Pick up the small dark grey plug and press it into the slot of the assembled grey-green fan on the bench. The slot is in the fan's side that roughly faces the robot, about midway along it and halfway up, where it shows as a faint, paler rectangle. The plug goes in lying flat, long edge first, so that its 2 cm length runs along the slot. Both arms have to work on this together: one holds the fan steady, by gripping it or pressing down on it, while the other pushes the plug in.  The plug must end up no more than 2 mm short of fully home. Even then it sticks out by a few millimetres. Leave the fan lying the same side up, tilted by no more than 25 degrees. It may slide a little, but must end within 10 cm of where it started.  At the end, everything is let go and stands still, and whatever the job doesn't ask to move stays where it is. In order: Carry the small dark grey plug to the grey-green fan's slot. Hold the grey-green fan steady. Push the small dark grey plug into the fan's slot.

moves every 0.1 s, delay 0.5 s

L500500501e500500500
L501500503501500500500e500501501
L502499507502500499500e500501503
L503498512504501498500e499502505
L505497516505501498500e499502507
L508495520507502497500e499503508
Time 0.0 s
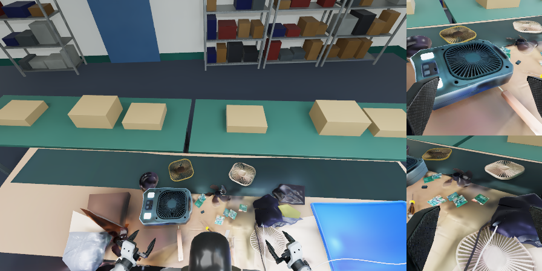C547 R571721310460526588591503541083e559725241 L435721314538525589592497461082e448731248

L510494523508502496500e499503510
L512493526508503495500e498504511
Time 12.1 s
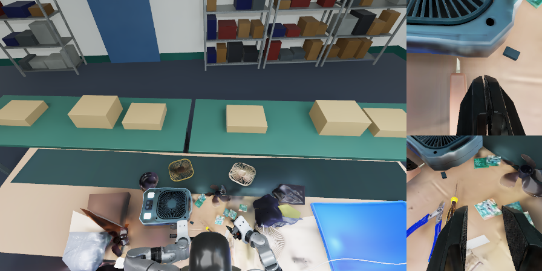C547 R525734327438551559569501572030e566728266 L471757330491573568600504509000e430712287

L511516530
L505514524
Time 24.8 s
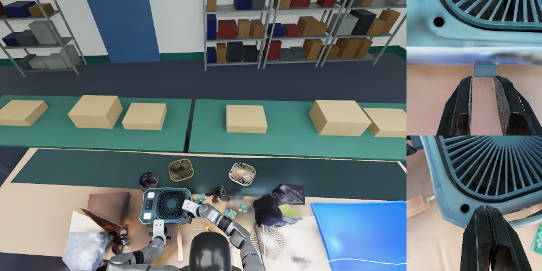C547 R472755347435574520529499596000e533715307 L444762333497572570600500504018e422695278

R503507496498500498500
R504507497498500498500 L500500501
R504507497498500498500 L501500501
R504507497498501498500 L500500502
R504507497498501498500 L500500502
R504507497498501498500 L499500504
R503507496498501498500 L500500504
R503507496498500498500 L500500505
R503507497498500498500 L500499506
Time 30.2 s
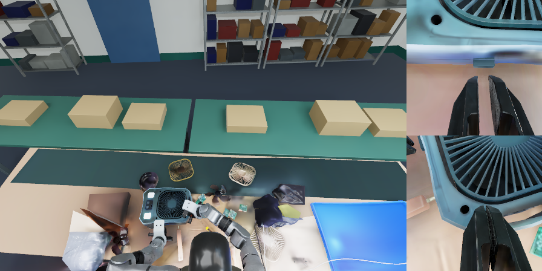C547 R472755347434572520529499596000e534716307 L444762333497572570600500505007e422695278

R506509497498501497500 L500500504
R505509497498501497500 L499500505
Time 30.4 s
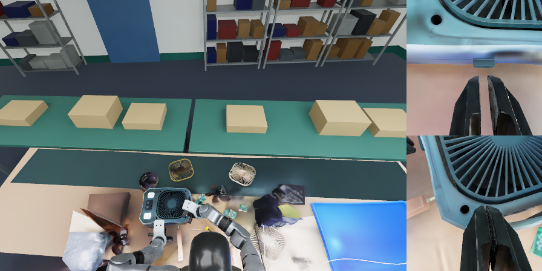C547 R472755347434572520529499596000e533715307 L444762333497572570600500505006e422695278

R505509497498501497500 L499501507
R506509497497502497500 L500500508
R506509497497501497500 L500500507
R506509497497501497500 L500499507
R506510497497501497500 L500498506
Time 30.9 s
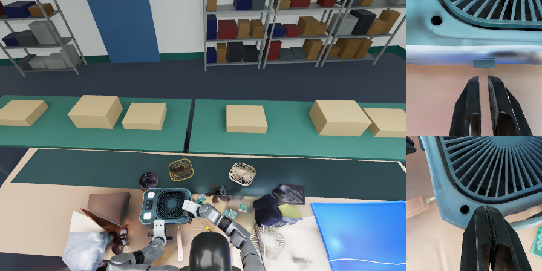C547 R472755347434572520529499596000e533715307 L444762333497572570600500504006e422695278

R505509497498501497500 L500498505
R505509497498501497500 L500497505
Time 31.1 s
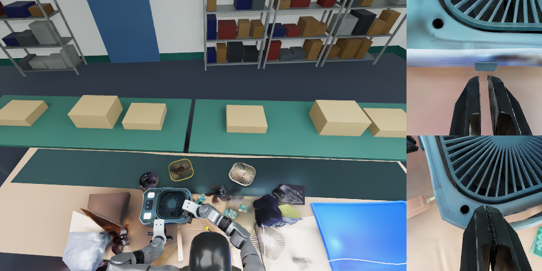C547 R472755347434572520529499596000e533715307 L444762334496572569600501504006e422695279

R505508497498501497500 L500497505
R506509497498501497500 L500497505
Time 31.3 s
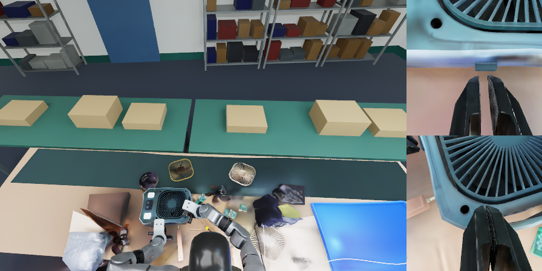C547 R472755347434572520529499596000e533715307 L444763334497572569600501504006e422695279

R506509497498501497500 L500498504
R506509497497501497500 L500498503
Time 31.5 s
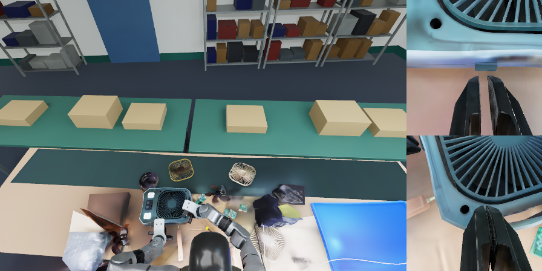C547 R472755347434572520529499596000e533715307 L444763334497572569600501504006e422695279

R505509497497501497500 L500498502
R505509497497501497500 L500498502
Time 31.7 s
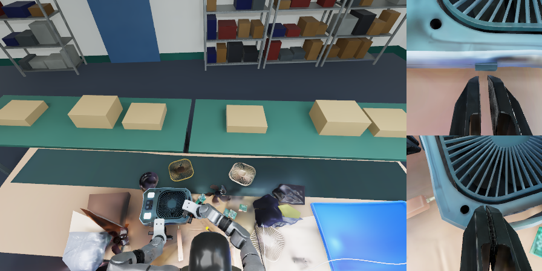C547 R472755347434572520529499596000e533715307 L444763334497573569600501504006e422695279

R506509497498501497500 L500498502
R505509497498501497500 L500498502
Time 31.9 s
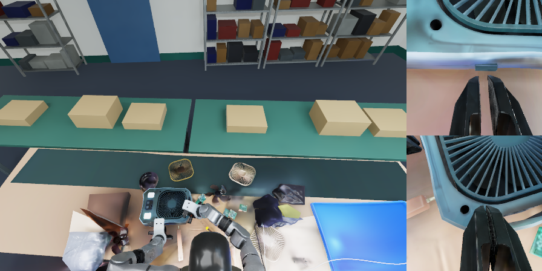C547 R472755347434572520529499596000e533715307 L444763335497573569600500505006e422696279

R505509497498501497500 L500498501
R506509497497502497500 L500499501
